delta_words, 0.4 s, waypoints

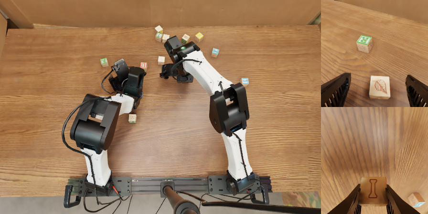R 115 836 432, 19 96 21, 0 -21 98, 30. L -181 838 451, -47 45 76, 85 -1 53, 71. Camera 893, 0 95 32, 100 0 0

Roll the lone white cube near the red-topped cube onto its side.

R right 12 down 23 tipnear 8 ccw 14 tipright 20 close 6 L right 0 tipaway 0 open 1
